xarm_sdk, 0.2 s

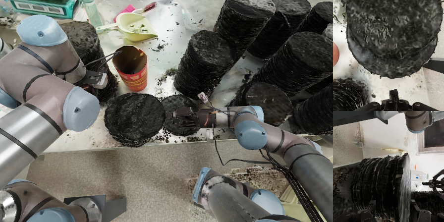R 334 -60 150, 18 92 -34, 7 34 94, 59. L 392 226 208, 0 0 -100, -98 21 0, 0. Camera 82 2 749, 43 -7 -90, -8 -100 4
right.set_servo_cartesian([334.2, -60.4, 149.9, 110.1, -0.4, 169.0])
right.set_gripper_position(571)
left.set_servo_cartesian([392.4, 226.2, 208.0, -180.0, -0.2, -102.3])
left.set_gripper_position(0)

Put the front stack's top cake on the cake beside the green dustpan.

right.set_servo_cartesian([337.2, -43.7, 148.8, 110.1, -0.4, 168.9])
right.set_gripper_position(451)
left.set_gripper_position(2)
